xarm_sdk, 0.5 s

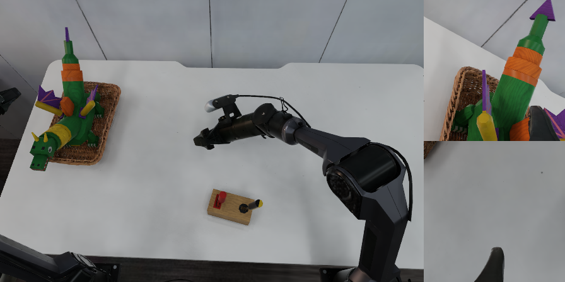R 378 33 115, 18 67 -72, 60 -66 -46, 75. L 421 526 259, 87 -32 -38, -1 -78 63, 31. Camera -3 -1 855, 44 3 -90, 1 -100 -3
right.set_servo_cartesian([378.4, 33.0, 115.2, -147.5, -31.4, 23.9])
right.set_gripper_position(642)
left.set_servo_cartesian([421.1, 526.2, 259.0, 120.9, -42.7, 47.9])
left.set_gripper_position(268)

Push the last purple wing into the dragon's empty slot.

right.set_servo_cartesian([378.3, 33.2, 115.2, -147.5, -31.4, 23.9])
right.set_gripper_position(645)
left.set_servo_cartesian([419.5, 524.3, 255.0, 121.6, -41.9, 47.0])
left.set_gripper_position(269)
